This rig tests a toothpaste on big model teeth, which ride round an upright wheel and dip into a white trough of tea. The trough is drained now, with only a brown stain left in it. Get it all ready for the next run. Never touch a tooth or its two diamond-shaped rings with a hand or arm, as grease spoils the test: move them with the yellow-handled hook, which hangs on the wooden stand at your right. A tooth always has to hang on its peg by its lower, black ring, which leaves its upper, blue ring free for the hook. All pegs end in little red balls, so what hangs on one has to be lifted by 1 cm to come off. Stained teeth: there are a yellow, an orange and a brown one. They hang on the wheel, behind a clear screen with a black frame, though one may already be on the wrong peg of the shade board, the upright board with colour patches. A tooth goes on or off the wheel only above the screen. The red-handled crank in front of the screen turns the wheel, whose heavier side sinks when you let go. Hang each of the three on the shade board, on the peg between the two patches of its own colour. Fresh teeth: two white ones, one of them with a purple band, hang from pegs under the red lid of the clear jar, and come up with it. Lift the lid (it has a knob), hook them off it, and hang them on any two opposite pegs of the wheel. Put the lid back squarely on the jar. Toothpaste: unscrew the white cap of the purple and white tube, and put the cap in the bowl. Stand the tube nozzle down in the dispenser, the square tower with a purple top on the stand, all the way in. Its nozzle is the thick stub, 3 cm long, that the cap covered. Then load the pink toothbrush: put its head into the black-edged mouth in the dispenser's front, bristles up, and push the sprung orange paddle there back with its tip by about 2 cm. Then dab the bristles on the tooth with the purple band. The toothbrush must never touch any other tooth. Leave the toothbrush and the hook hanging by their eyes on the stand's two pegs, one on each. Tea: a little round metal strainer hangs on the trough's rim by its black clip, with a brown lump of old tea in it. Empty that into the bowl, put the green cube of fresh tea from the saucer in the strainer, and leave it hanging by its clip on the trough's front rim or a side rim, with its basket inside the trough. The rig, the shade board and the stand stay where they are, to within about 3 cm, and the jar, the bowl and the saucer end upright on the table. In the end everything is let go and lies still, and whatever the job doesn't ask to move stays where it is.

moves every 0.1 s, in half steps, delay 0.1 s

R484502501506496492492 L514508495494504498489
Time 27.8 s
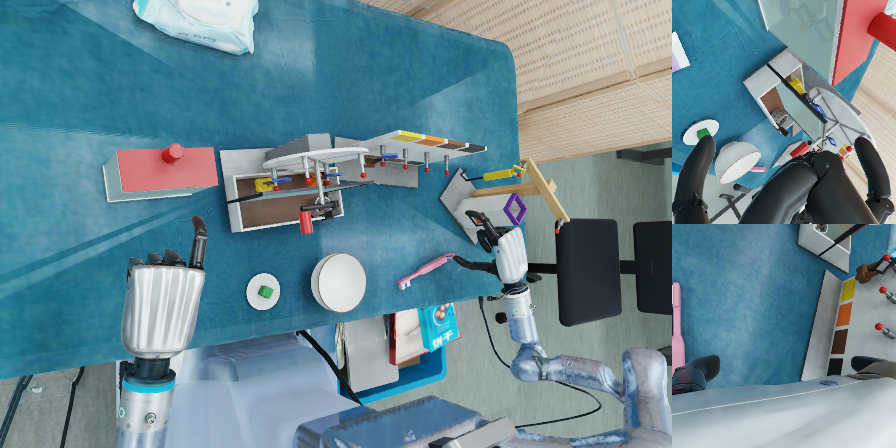C557 R691666252439574530476447581105e737603183 L542655245566561545504438578102e509597167

R468504503513492485492 L531518489486506495489
R448502504519486479490 L545528484480510495480
R442502505523486475494 L551532480478514495485
R436504505525484475491 L553534480476516499482
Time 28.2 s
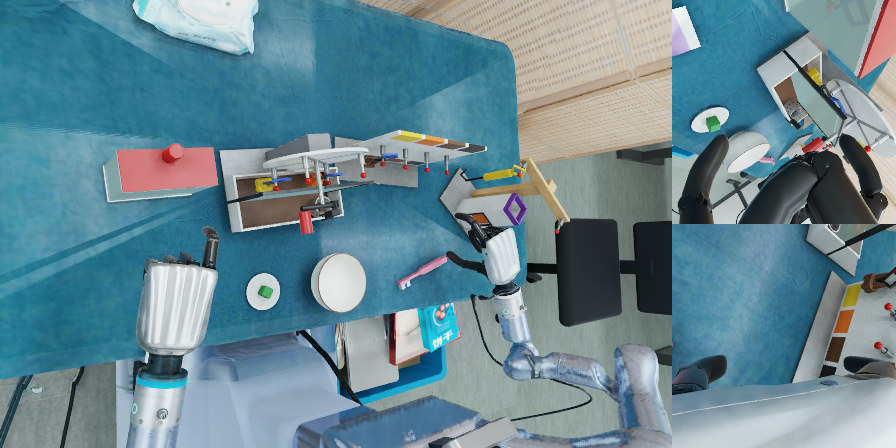C557 R684668253448578534463443574093e735606184 L549660243570563535507446584079e509595169

R436504503525484475493 L553536482476516503487
R436504503523484473491 L553538482478516505485
R436504503523484475493 L553538480478518507489
R436506503523482475490 L553538480478518507492
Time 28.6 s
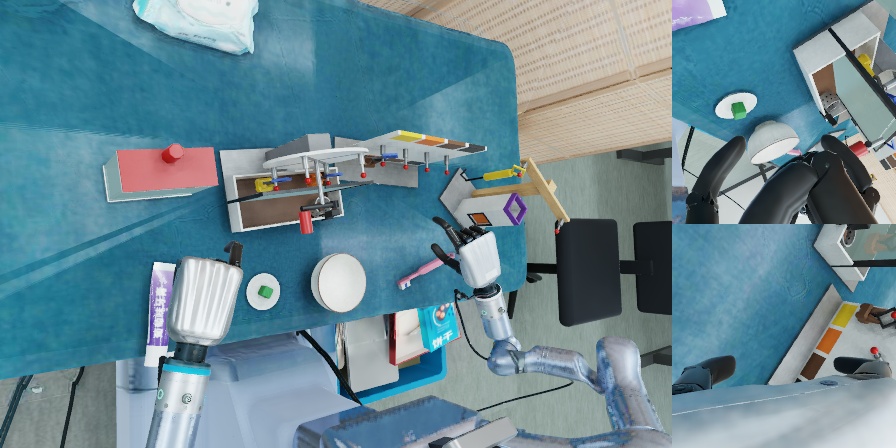C557 R672669253460581544444441558079e730612188 L560667239571569515519461590053e509592174

R436508503521482473493 L553536482478516509500
R436508503521482471491 L553538480480514509500
R436508503521482473493 L553536480480514509500
R436508503521482473490 L555538478480514509500
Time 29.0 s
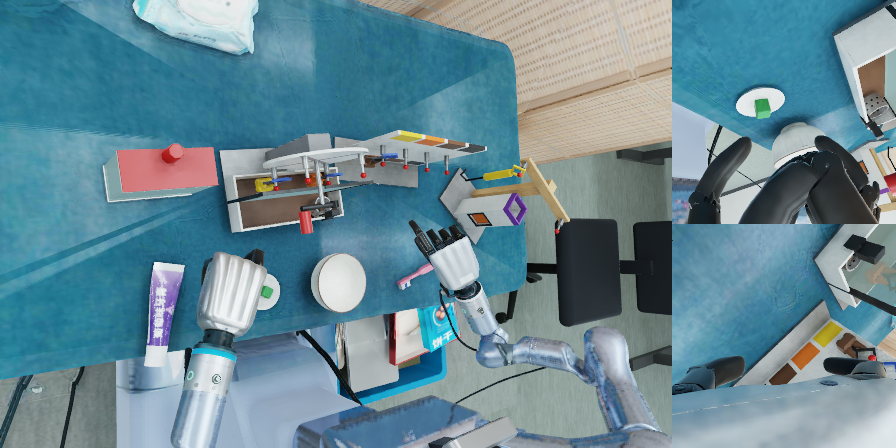C557 R659670254471580553426446540063e726615193 L570675235566575497531476592047e510591181

R438508503523482473493 L557536481482514509500
R438508503523482473493 L557536481482514509500
R438508503521482473500 L557534481482512509500
R438508503521482473500 L549530482486510509500
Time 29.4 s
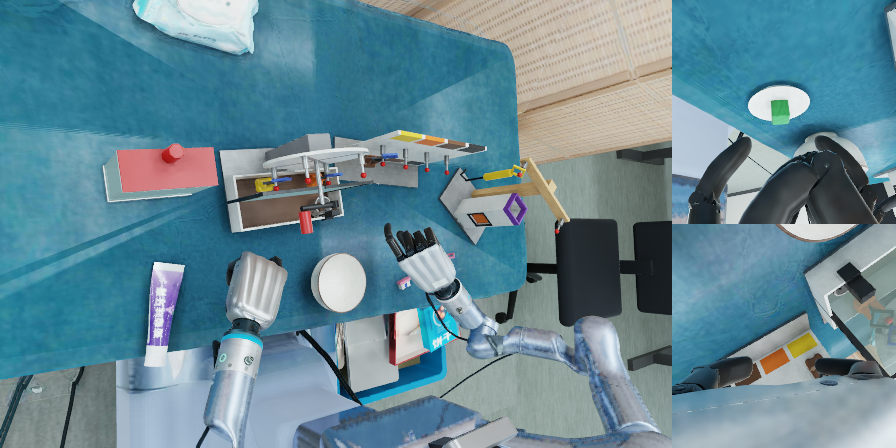C557 R647672255480575563412458522050e720616198 L581683231558579480542492590047e513593189

R440510503521482473500 L543524484488508505500
R440510503521480473500 L524512491492504502500
R444510505521480473500 L510502498
R466506502513488485500
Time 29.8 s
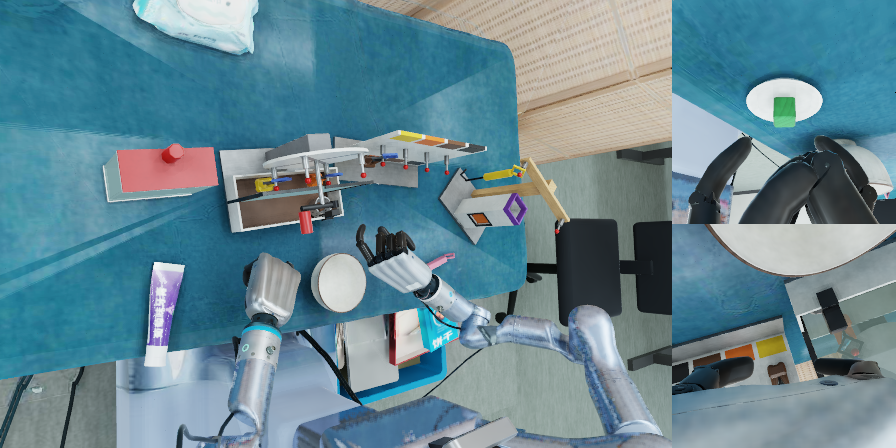C557 R635674256485567572403475504049e715616204 L587687229554580472546500589047e517595194

R470504503511490486495
R466506504515488483495
R464506504513488485500
R480504503506492490500
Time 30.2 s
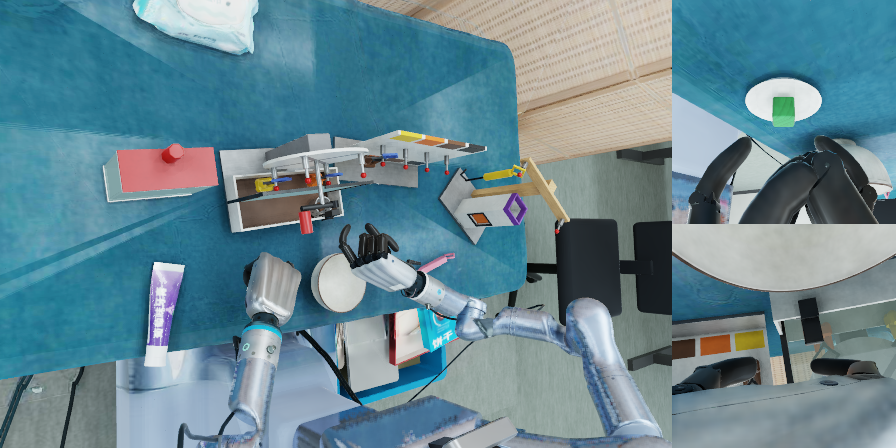C557 R628676257487562577401486494043e712615208 L588687229554580472546500589047e517595194

R484502503506494492500
R484502503508494490500
R482502501506494492500
R484502501506494494500
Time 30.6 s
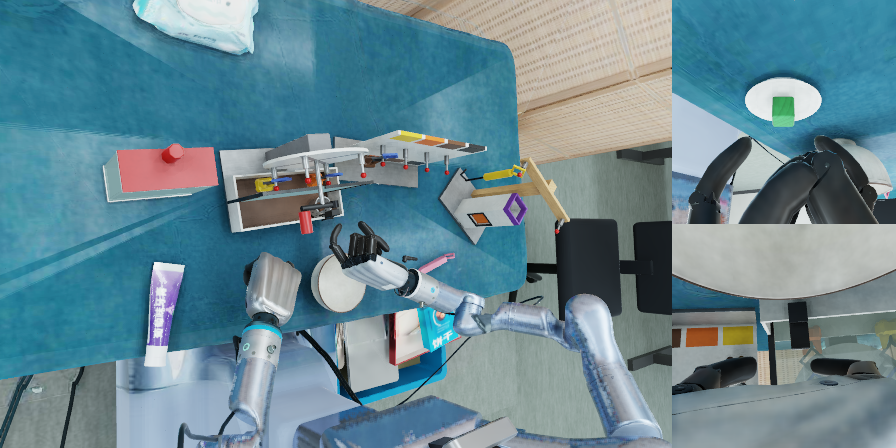C557 R625677257487559580401493489043e710614210 L588687229554580472546500589047e517595194

R484502503506494492500
R484502503506494492500
R486500503506494492500
R492500502504496496500
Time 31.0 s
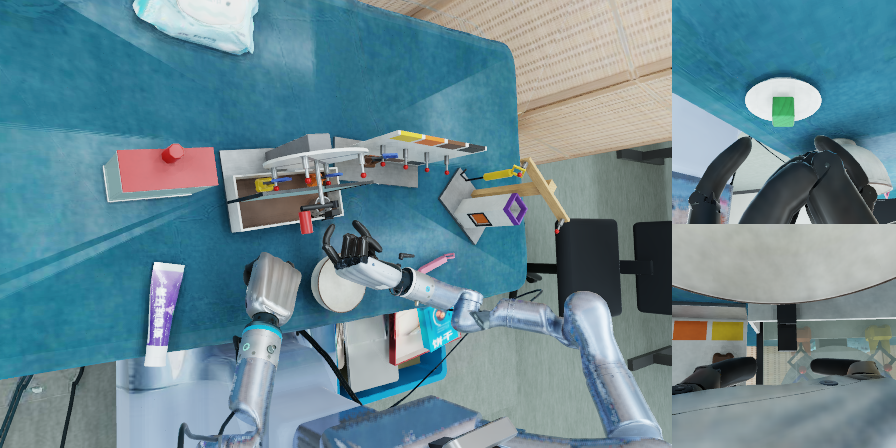C557 R622677257487556581401498485043e708613212 L588687229554580472546500589047e517595194

hold
hold
hold
hold
